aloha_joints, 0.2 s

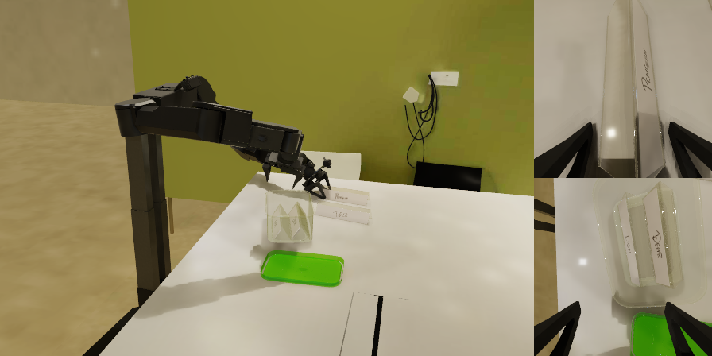R joints -98 26 113 -65 -105 65 69, 474 -122 201, -25 21 -94, 96 16 -22, 83. L joints 26 -38 -38 91 45 27 -46, 527 286 15, 71 -4 -70, -6 -100 0, 75. Camera 992 -1666 807, -32 88 -34, 94 34 0
[0.450, -0.671, -0.664, 1.595, 0.777, 0.463, -0.797, 0.75, -1.710, 0.459, 1.968, -1.138, -1.826, 1.130, 1.205, 0.83]

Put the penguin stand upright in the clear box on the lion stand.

[0.443, -0.665, -0.667, 1.577, 0.779, 0.457, -0.783, 0.75, -1.705, 0.456, 1.964, -1.132, -1.823, 1.138, 1.198, 0.83]
